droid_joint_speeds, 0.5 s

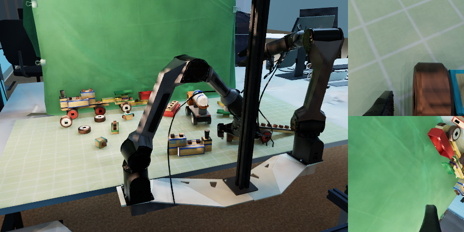R joints -22 78 -60 72 57 48, 378 -259 285, 73 55 -40, -66 45 -60, 51. L joints -85 119 -70 67 42 -111, 172 -135 28, 63 -30 -72, -44 -90 0, 99. Camera -689 424 499, 88 -31 -36, -33 -94 0

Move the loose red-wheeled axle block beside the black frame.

[0.00, 0.00, 0.00, 0.00, 0.00, 0.00, 0.48, 0.00, 0.00, 0.00, 0.00, 0.00, 0.00, 0.37]
